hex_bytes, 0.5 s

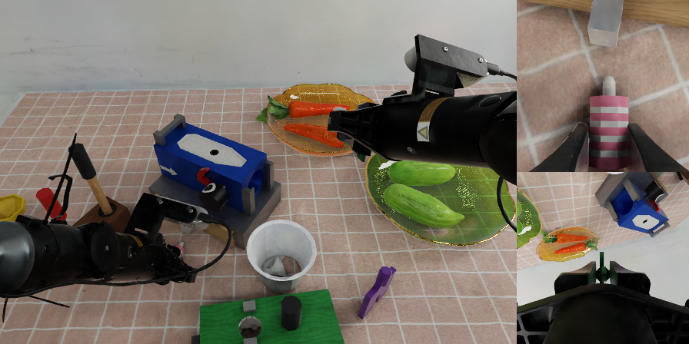R 109 292 355, -35 59 72, -92 -35 -16, 17. L -154 516 312, 18 87 47, 93 0 -36, 19. Camera 529, -2 71 70, 100 3 0

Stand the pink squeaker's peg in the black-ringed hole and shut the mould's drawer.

800800800800800800FFF9248045D77C07F5644FFF
